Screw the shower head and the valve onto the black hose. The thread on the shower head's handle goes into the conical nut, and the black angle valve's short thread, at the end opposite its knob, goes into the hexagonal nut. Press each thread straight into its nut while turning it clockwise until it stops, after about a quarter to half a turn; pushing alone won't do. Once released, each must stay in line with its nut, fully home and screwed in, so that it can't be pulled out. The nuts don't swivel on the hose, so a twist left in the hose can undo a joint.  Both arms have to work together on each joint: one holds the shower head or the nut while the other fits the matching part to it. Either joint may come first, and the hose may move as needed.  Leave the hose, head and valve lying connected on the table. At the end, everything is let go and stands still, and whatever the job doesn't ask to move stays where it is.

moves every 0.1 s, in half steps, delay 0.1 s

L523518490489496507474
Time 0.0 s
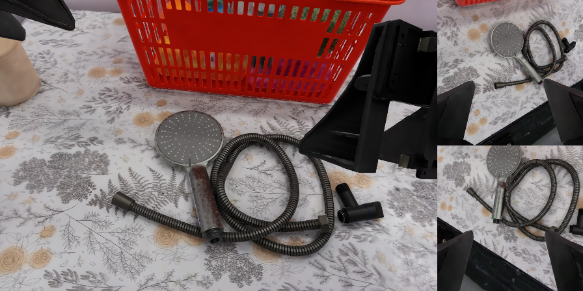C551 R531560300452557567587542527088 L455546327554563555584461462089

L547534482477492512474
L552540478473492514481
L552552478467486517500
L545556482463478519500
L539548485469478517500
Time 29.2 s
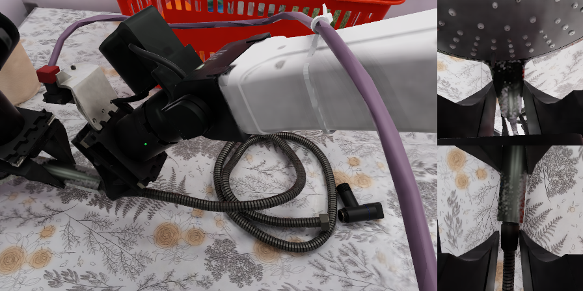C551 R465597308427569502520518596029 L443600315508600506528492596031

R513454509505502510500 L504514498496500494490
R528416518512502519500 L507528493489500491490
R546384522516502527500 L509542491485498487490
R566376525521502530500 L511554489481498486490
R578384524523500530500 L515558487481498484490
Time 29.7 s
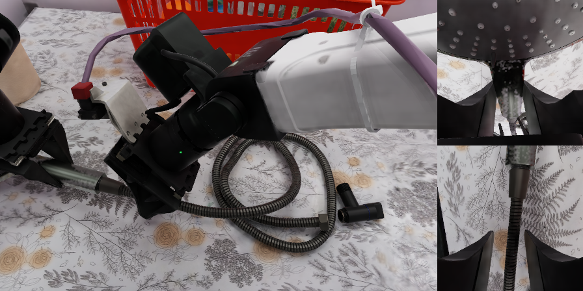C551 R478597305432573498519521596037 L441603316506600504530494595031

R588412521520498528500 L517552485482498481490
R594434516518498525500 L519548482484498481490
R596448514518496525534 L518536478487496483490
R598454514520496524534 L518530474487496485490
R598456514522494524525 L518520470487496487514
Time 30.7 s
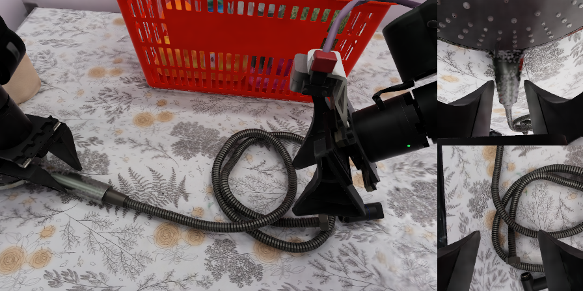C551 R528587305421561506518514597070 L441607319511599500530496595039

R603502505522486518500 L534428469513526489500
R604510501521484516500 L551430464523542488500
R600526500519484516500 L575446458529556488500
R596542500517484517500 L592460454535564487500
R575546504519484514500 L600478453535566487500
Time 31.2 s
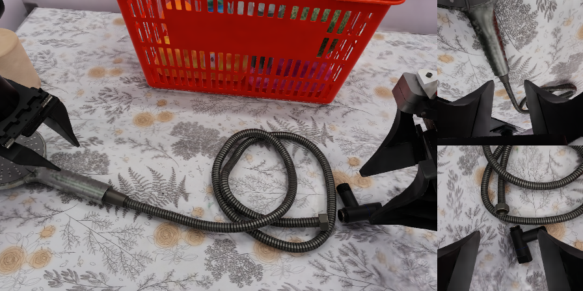C551 R552591304417554508516510598070 L447592319515597518548477584039

R557544511521484512500 L602494453537566489500
R530526518523486508500 L601504461539566489500
R514514521520490504500 L602506469543566488500
R504500526516494503500 L602508475545566488500
R502496526510498501500 L604508477547568488500
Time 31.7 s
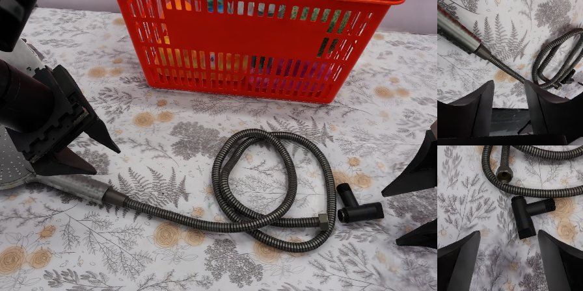C551 R561600301413549505509505600070 L464585313530588537576455547039

R500496522 L607508481549568490500
R500496522 L605508483551568490500
R502496522 L605510483553566489500
R502496522 L605510485555566489500
R502496522 L605510485557568489500
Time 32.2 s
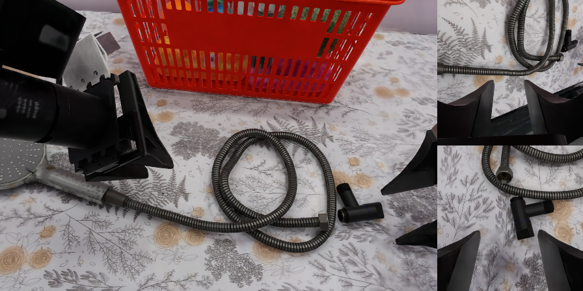C551 R561600302413549505507502600070 L483584309552573545583444495039

R504496522 L605508487557568489500
R504496518 L607516485557568489500
R503498512 L607520481557570491500
R501500506 L608522475557574489500
R500502504 L608518473557576487500
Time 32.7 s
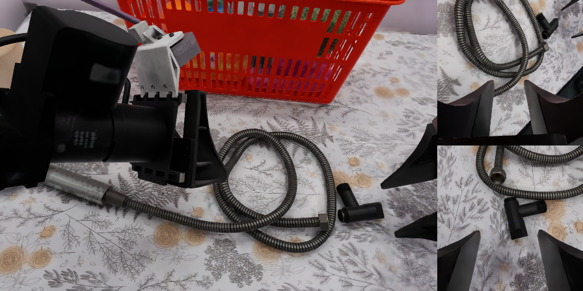C551 R561599304413548506508502600070 L501584308571555543569452446039

L608518469559576487500
L605520463559578487500
L605518461559578485500
L607514463559578485500
L610508467555570481500
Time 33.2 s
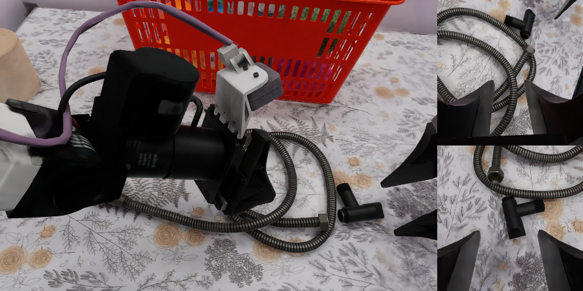C551 R561599305413548507509502600070 L518590305586544525539475411039

L612504467548564480500
L602518467535548483500
L592534468521534486500
L562528471511522489500
L534516473505516492500
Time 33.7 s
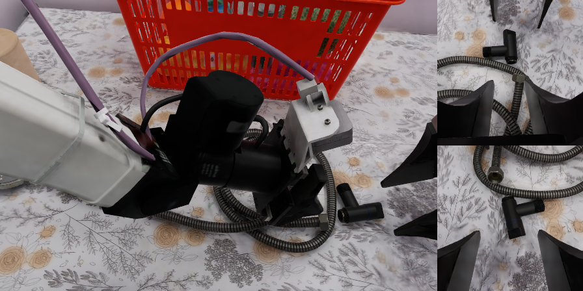C551 R561599305413548507509502600070 L536595304593536509512496401039

L514500477501512492500
L510494481499510492500
L508498479497510492500
L506500477498510494500
L504504478498508494500
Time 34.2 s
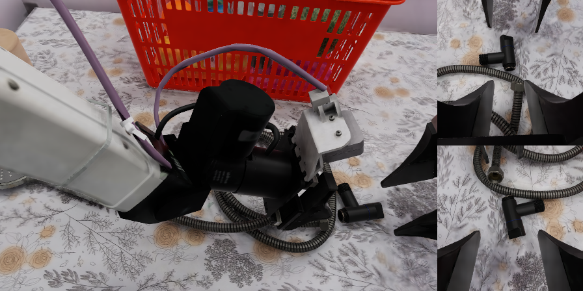C551 R561599305413548507509502600070 L539596303594534508509499400039

L500510480496506498500
L497516484494504502500
L491522489494502504500
L489520493494500504500
L490518495494498504500
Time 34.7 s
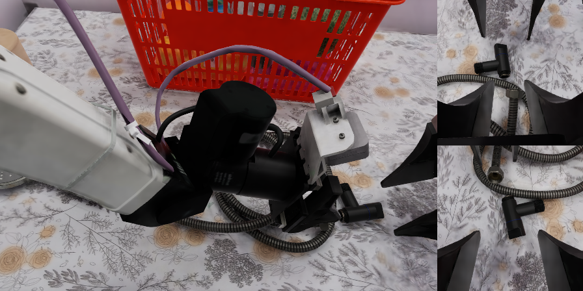C551 R561599305413548507509502600070 L540595301595530504505499400039

L492512499496498504500
L496504500
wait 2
R494514499 L500518498496506502500
R486530497 L501536494494514501500
R482544498 L503548492494520501500
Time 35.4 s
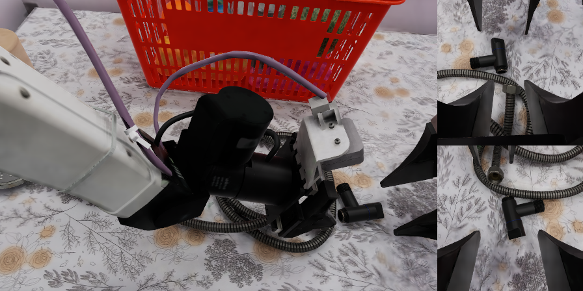C551 R561600305413549507508501600070 L539597300595532502504497400039

R484554497 L507548493494522499500
R490546503 L508522503499518494500
R497536506 L512504505503514492500
R498522504 L512498505503510494500
R498514502 L511498507504506496500
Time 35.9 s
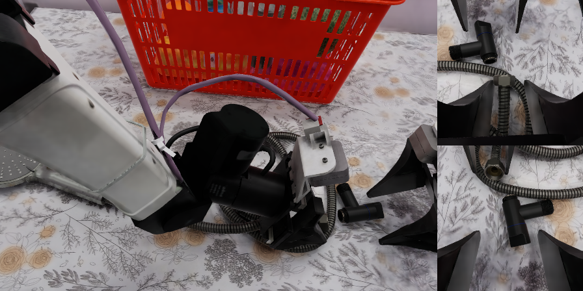C551 R559607304413549506507501600070 L539606298594533492495491401039

R496510498 L509496507504504498500
R496508496 L509496507
R496508494 L509496507
R495508492 L509496507
R497506492 L507496507
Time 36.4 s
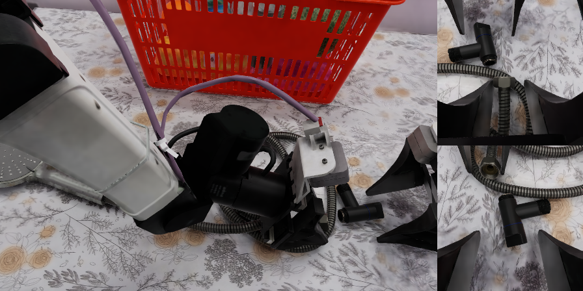C551 R559607305413549507508500600070 L540606298594532491494492401039

R498504496 L505496508
R500500500500500502460 L502496506502500500461
R500500502500500502460 L502496506502500498461
R500500500500500500460 L500496504502500498474
R502498500502500500467 L502496502502500498474
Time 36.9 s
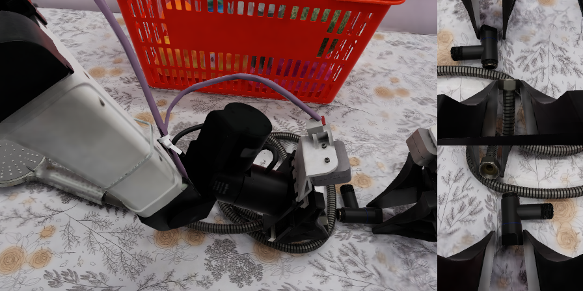C551 R558608304413548507509502600030 L540606298594532490493492401027

R502498500502500500471 L502496502502500498474
R502498500502500500475 L502496502
R502498500502500500475 L502496502
R502498500502500500475 L502496502
R502490500 L500488502496502498490
R500480500504498498490 L500480502492504497490
R500470498512498495490 L500474502480510496490
R500462498519496490490 L498470500469516495490
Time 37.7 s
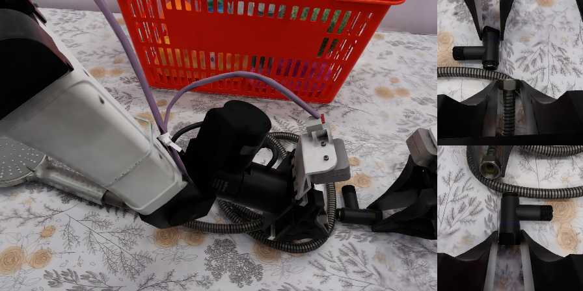C551 R558608304413548507508501600025 L540605299594531489491491401027

R500458498531496483490 L498466496459522495490
R499460494536494479490 L495470488451526496490
R498466494540494475490 L492472479448530496490
R502470500544494472490 L488474475444534497490
R504472504546496472490 L486474471444534497490
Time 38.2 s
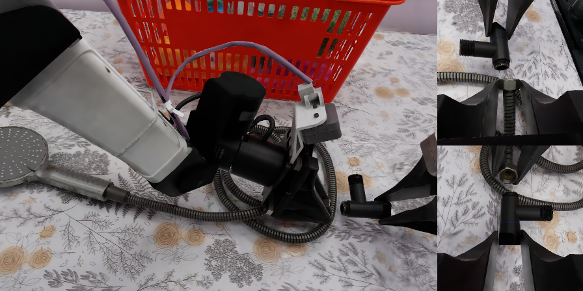C551 R557599303416552515505480598025 L540600302594523474481472406027

R504474506548496470490 L484472473445534495490
R504472506548498470490 L484474473453528496490
R502472506548498470490 L486478473460526497490
R505472508550500470490 L490482475470518501490
R505472508548500472490 L492488477478514504490
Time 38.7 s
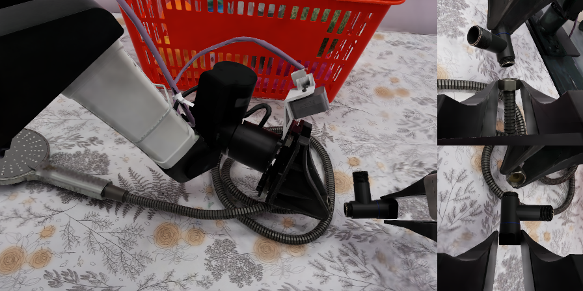C551 R555593299423558527495453588025 L539597301590510458467453418027

R507482513536502477490 L492492479484510505490
R507482515532504479490 L494496478487508507490
R505486516533506481490 L494498480487508507490
R505486514533504481490 L495498482487506507490
R507482517529506484490 L495500484489506507490
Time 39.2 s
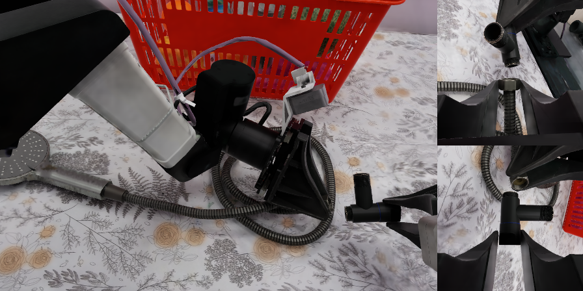C551 R554591296428560536486437577025 L538595300589508454464450421027

R506478524529508486490 L495502486490504505490
R504484522529508484490 L495502490492502505490
R502484518535506483490 L498504494494500504490
R504478522535508485490 L498504496
R508476529529510490490 L498504496
